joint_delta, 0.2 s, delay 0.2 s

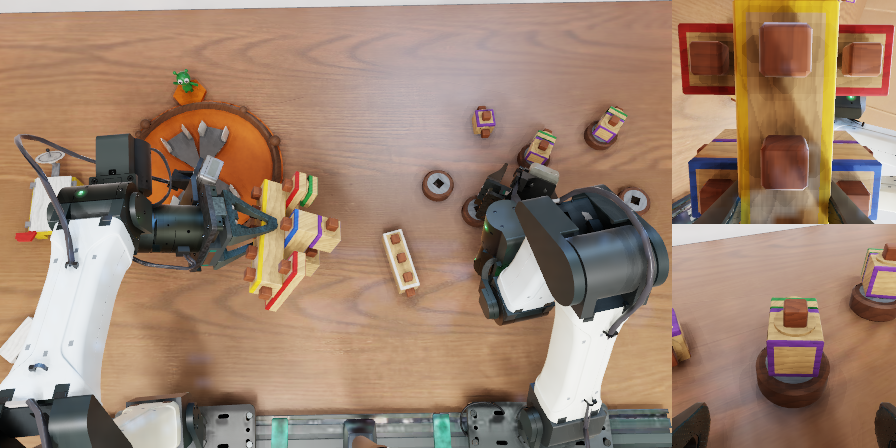R joints 12 122 21 80 37 11, 380 -278 47, 85 -44 -28, -46 -89 2, 75. L joints 3 80 55 -59 61 -20, 247 125 204, 13 -86 -49, 29 -44 85, 31. Camera 23 33 887, 32 0 -95, -1 -100 0

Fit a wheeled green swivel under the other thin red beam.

R482508519496483491501 L500500500500500500469
